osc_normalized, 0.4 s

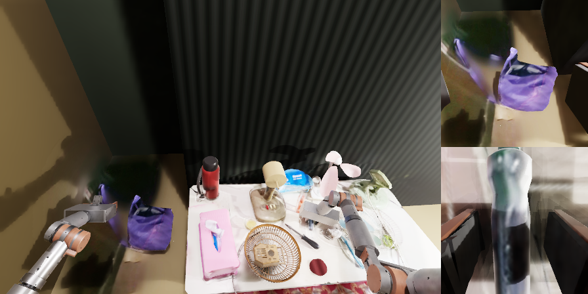R 675 -470 15, 23 -9 -97, -37 -93 0, 39. L 661 458 163, 75 1 -67, 0 -100 -1, 72. Base. Camera 149 -1 939, 75 -2 -66, -1 -100 2

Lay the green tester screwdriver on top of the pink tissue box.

[0.009, 0.003, 0.001, 0.004, -0.005, -0.010, 0.06, 0.000, 0.000, 0.000, 0.000, 0.000, 0.000, -0.99, 0.000, 0.000, -0.001]
